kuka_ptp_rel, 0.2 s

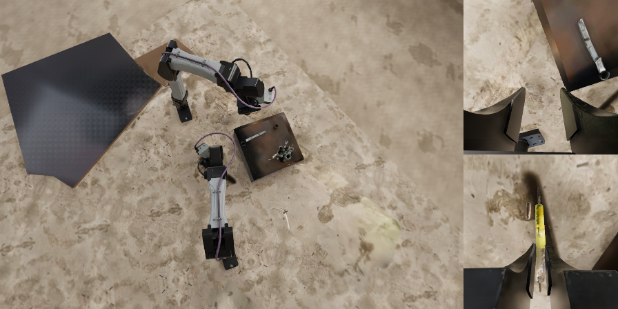R joints 76 104 76 -40 -16 -31, 67 -14 91, -17 42 -89, 94 34 -2, 13. L joints -38 96 95 -61 -8 -14, 308 181 218, 46 -17 -87, -36 -93 -1, 51. Camera 106 -180 1070, 7 20 -98, 95 -32 0

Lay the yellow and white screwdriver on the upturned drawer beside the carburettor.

R: PTP_REL {A1 -0.05, A2 -0.10, A3 -0.37, A4 0.39, A5 -0.15, A6 0.01}
R: GRIP(0.3)
L: GRIP(52.2)
